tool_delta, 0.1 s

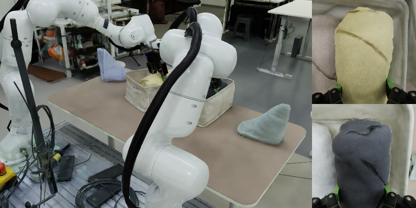R 256 628 1274, 27 96 -6, 71 -24 -66, 69. L 24 619 1410, 30 95 -7, 56 -24 -79, 69. Camera 732, 0 47 88, 100 0 0

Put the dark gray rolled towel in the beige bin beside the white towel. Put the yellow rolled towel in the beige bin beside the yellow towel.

R497494522501501500460 L495495520500501500460
